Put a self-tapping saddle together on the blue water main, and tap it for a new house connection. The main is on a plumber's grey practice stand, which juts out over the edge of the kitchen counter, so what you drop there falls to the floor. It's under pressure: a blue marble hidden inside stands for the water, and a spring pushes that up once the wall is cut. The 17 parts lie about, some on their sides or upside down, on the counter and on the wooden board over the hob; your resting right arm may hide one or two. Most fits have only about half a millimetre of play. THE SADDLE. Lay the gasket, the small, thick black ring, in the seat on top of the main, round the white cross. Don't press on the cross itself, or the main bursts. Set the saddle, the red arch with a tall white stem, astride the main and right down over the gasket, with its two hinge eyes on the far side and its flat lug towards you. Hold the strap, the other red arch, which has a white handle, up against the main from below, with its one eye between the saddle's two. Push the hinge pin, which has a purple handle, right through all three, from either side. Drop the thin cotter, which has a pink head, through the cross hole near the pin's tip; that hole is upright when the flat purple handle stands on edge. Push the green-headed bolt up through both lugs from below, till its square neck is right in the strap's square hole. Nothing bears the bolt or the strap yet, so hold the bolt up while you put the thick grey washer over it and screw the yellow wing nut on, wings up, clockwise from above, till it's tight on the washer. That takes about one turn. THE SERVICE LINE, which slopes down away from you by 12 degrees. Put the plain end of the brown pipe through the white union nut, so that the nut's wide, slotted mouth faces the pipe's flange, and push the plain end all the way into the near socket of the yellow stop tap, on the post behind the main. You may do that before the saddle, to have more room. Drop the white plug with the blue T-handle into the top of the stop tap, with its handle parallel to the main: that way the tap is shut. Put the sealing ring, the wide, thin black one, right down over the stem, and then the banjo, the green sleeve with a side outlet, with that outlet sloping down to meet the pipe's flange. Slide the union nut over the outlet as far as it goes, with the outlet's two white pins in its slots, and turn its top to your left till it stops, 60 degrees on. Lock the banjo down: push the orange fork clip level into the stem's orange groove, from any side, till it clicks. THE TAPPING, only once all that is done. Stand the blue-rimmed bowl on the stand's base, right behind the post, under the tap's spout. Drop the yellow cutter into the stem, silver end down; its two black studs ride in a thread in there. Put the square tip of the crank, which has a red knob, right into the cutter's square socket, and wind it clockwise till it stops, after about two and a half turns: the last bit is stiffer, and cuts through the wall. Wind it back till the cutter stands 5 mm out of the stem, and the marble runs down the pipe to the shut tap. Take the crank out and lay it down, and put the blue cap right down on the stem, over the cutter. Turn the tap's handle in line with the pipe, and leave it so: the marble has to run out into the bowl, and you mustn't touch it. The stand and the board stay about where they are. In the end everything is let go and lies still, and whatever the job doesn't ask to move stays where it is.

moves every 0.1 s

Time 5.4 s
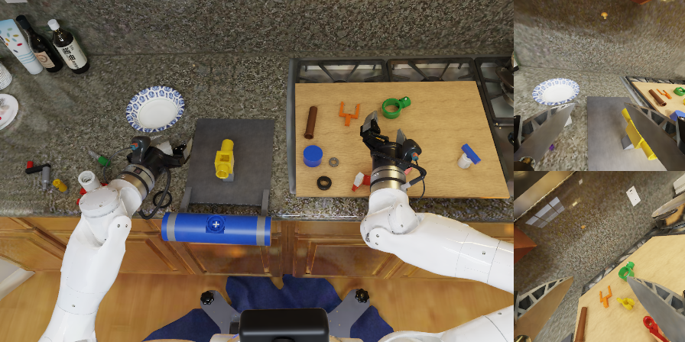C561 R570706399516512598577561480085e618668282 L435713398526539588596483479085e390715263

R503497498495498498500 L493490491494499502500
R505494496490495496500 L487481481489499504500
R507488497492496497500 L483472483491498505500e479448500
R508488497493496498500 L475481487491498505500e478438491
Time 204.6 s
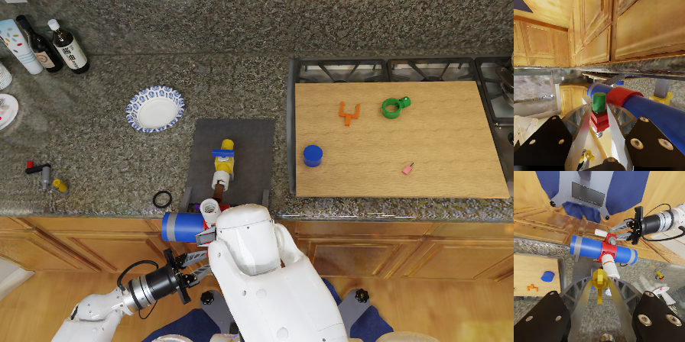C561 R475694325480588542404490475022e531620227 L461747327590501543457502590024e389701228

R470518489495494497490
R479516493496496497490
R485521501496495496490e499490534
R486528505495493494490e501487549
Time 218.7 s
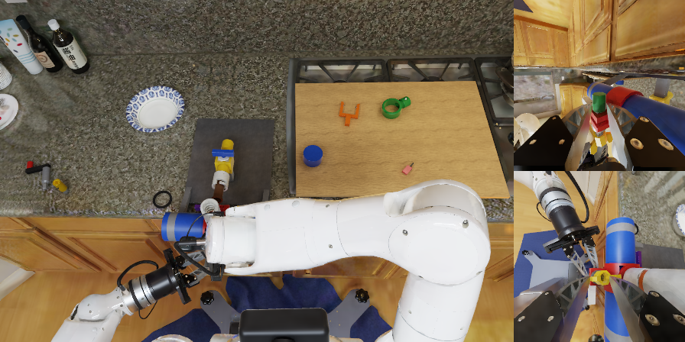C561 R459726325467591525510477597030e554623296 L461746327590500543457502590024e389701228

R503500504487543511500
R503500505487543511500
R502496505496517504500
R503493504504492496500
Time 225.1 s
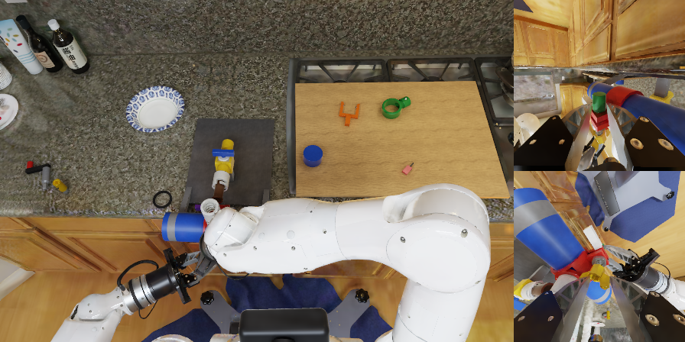C561 R459726326466590527442502418030e553621294 L462746327590500543457501590024e389701228

R504503501485543511500 L499502500
R505504499485542511500 L499502500
R505505499484542511500 L499502501
R505506497484541510500 L499502501
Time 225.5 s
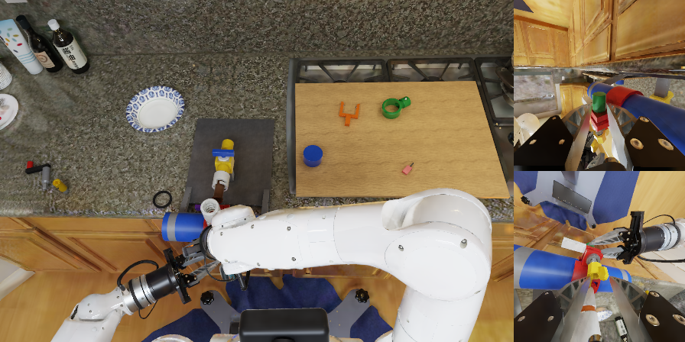C561 R459725328466590529408475470030e552620292 L462746327590500543457501590024e389701228

R505507495483542511500 L499502501
R504508493482541511500 L499502501
R504508491482540511500 L499502500
R503508490482540512500
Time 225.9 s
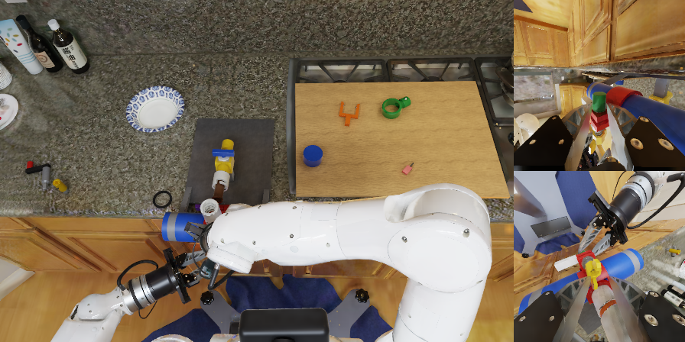C561 R460724329467590530417458535029e554622295 L461746327590500543457501590024e389701228

R502508490482541512500
R502508491482541512500
R501507490482540512500
R500507490482540512500e501506508
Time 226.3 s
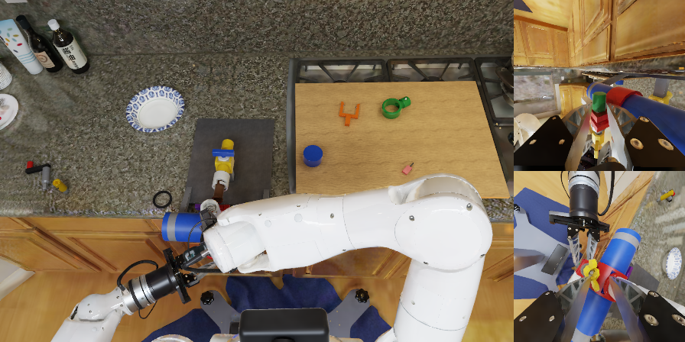C561 R460725328467590529463460584029e557627302 L461747327590500543456501590024e389701228

R500507490482540512500e495495495
R504506496483544511500
R506505500484546511500
R504500504485548513500e489483477
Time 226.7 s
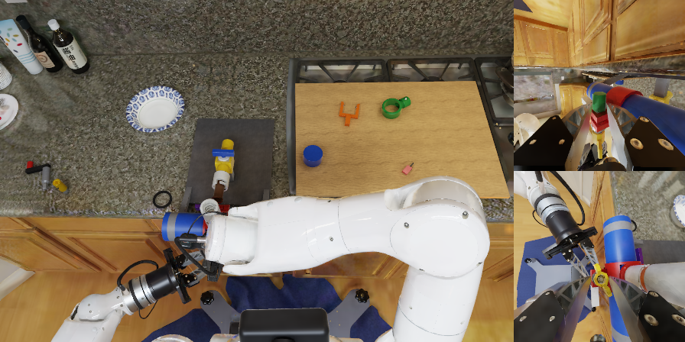C561 R459727325466591525520481596029e555625299 L461746327590500543457501590024e389701228

R505501504484550513500e489483477
R506497505493524505500
R505493505502497497500
R501484503504491497500
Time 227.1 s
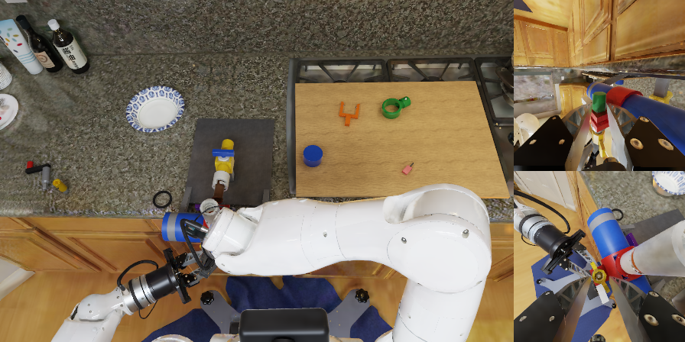C561 R461725326468591526543489590029e553621294 L461746327590500543457501590024e389701228

R498478502503494499500
R499484502502497499500
R499493503
R500498502
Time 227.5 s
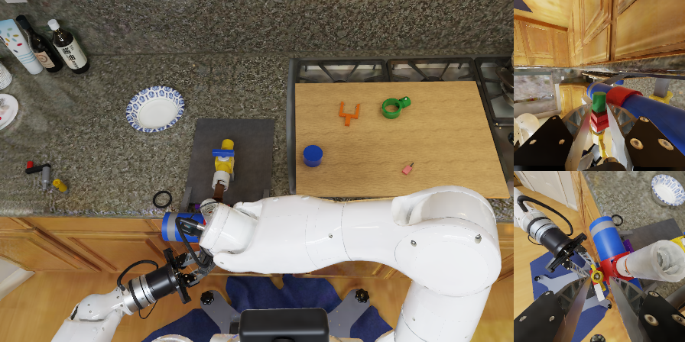C561 R460721326468591526539487591029e555621293 L461746327590500543457501590024e389701228

hold
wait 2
R500498501
R499497501
R499498500507482494500
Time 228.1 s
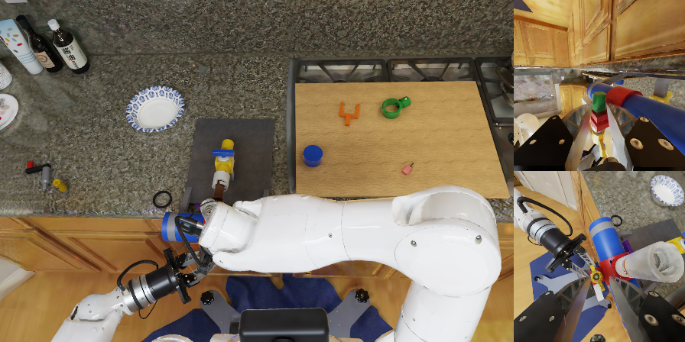C561 R460720327469591527533484593029e555621294 L461746327590500543457501590024e389701228

R499499500513464489500
R498500498513458488500
R498500498513457488500e503503503
R499499499515455487500e496490487
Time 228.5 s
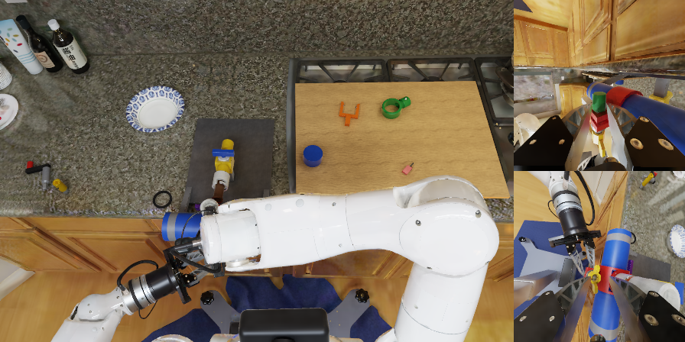C561 R458719326467591526477465591029e557625299 L461746327590500543457501590024e389701228

R505500503518452484500e494486481
R507502502518451483500
R507502502518453483500
R505502503516457485500
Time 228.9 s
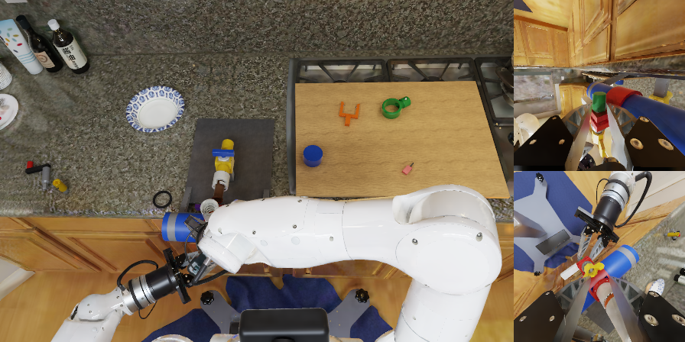C561 R459719326468591527420459543029e555621293 L461746327590500543457501590024e389701228

R503502502515458487500
R503501503515459487500
R503501501515459487500
R502501501515459487500
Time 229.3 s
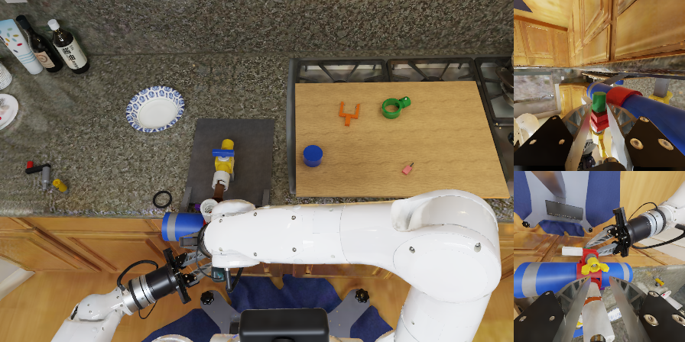C561 R459720326468591527406473478029e554619291 L461746327590500543457501590024e389701228

R501500501515458487500
R501500501515458487500
R500500501514458488500
R499500499514458488500
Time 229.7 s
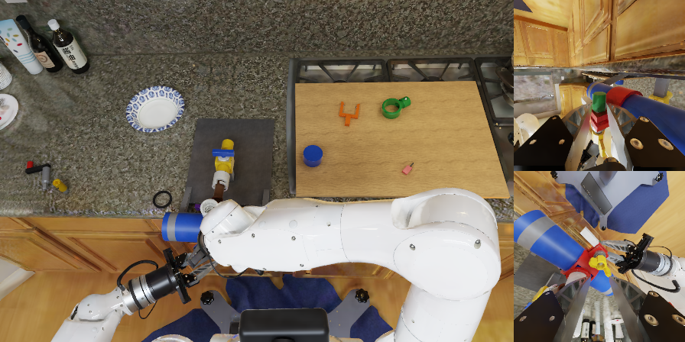C561 R460720327469591528437502423029e554620292 L461746327590500543457501590024e389701228

R499499499514459488500
R499504498507476493500
R499510498501494499500
R500513498
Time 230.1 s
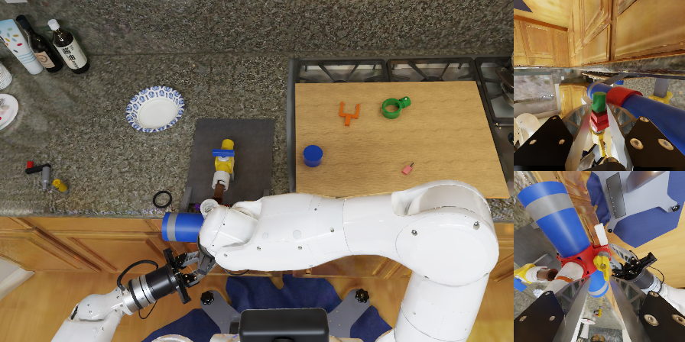C561 R459722326468591528462514409029e556623297 L461746327590500543457501590024e389701228

R502515499
R502514499
R502514499
R502510499493517505500
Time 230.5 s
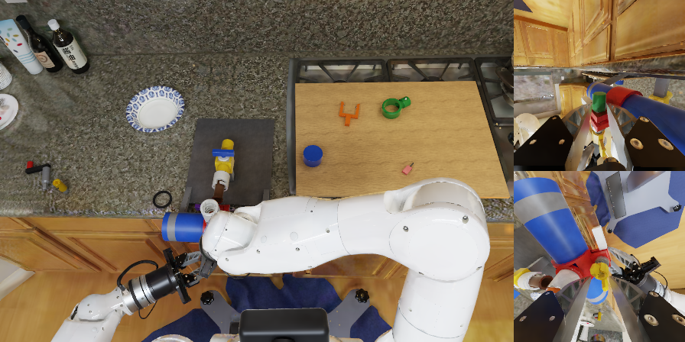C561 R459726326467591527457511410029e554624298 L461746327590500543457501590024e389701228

R502505500487535510500
R503501501486541511500
R502501501487540511500
R502501501486540511500
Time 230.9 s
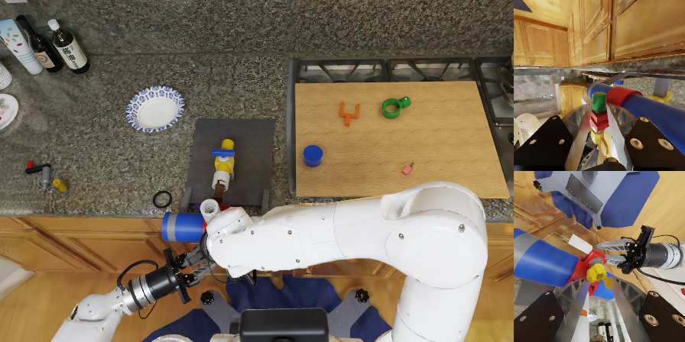C561 R459727326467590527415485449029e553622296 L461746327590500543457501590024e389701228

R503502500486540511500
R502501500486540511500
R501501498485540512500
R500500499485540513500
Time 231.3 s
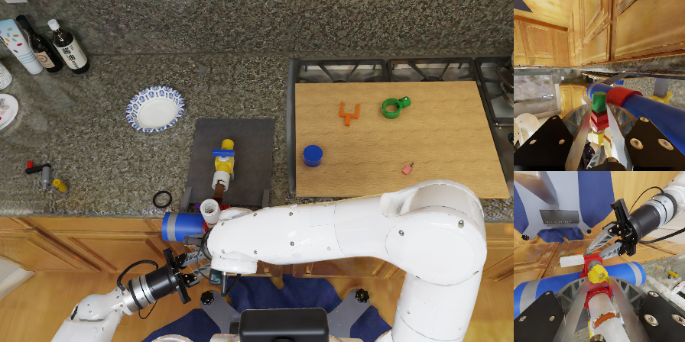C561 R460727327469591528407465511029e553624297 L461746327590500543457501590024e389701228

R499500499486540513500
R499500498486540512500
R500500498485540512500
R499500500486540513500
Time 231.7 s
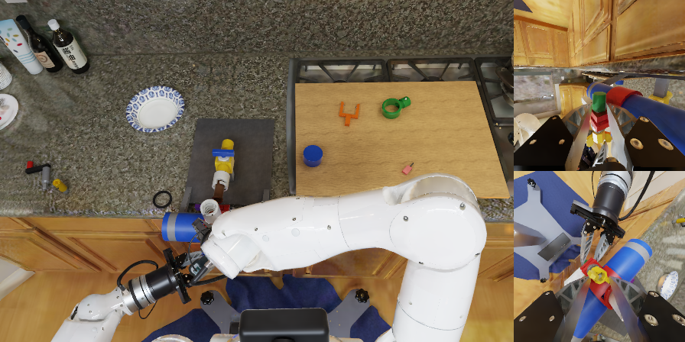C561 R460727326469591528439459568029e556628303 L461746327590501543457501590024e389701228

R499499500486540513500
R499499500486540513500e504508508
R499500500485540513500e497490491
R501499503486544513500
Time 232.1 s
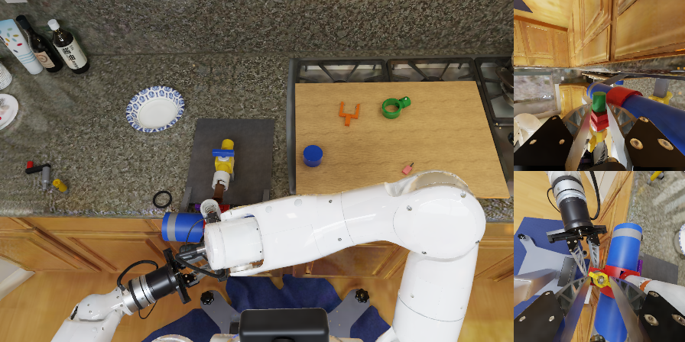C561 R459727325467591525489470595029e557631306 L461747327590501543457501590024e389701228

R504500505485548513500
R505501505484550513500e487476473
R506502505484551512500e487478474
R506497506493526505500e493487484
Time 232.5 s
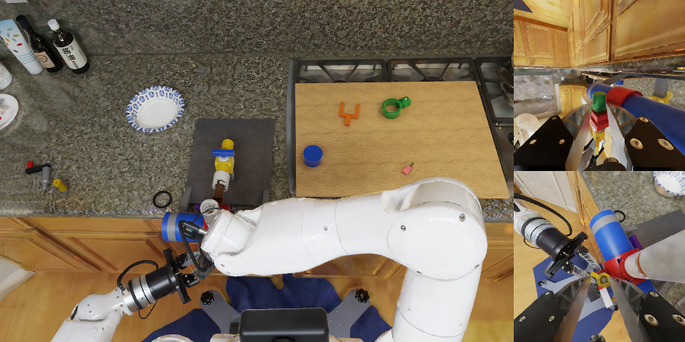C561 R459727325467591526547492588029e554624298 L461747327590501543457501590024e389701228

R506493505502499497500
R503486502504491496500
R499479501502493498500
R498484502501497500500
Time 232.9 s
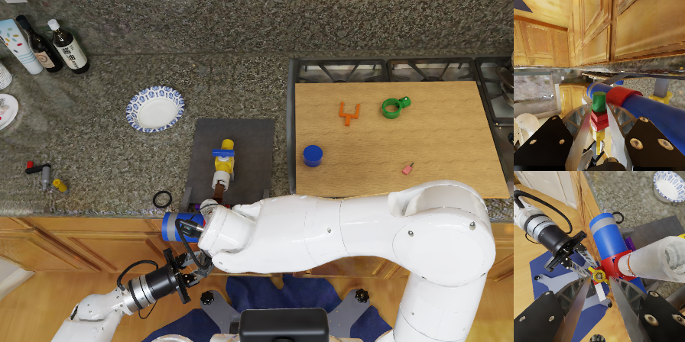C561 R460722326469591526539487591029e555623296 L461746327590500543457501590024e389701228

R498493502
hold
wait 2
R500500500
R501500500501500500500
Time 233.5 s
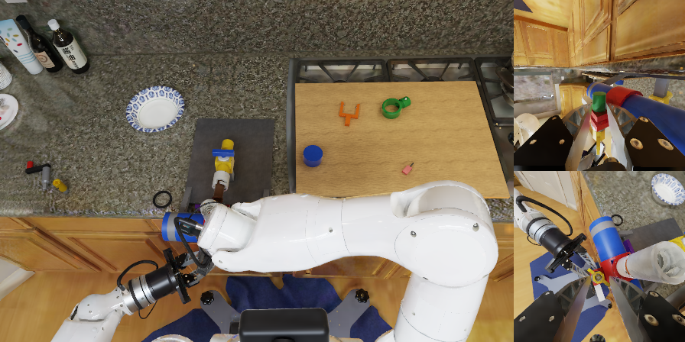C561 R460721326469591527539487591029e556623297 L461746327590500543457501590024e389701228

R501501500508482494500
R500500500514463489500
R499501498513457487500
R499500498514455487500e503505505
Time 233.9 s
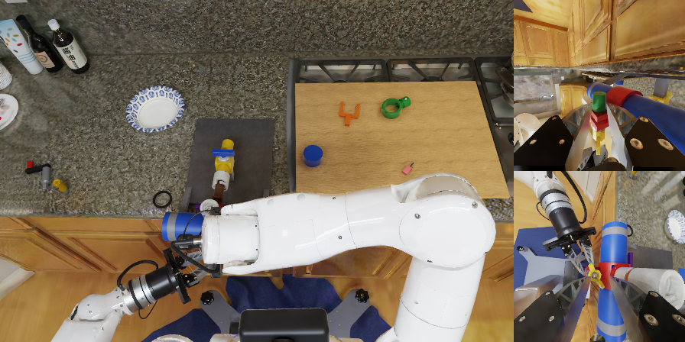C561 R459721326468591528492468595029e558628302 L461746327590500543457501590024e389701228

R499500499515452486500e496488486
R505501502519449482500e492480477
R510504502520447480500e491482477
R510504503521447479500e491484479
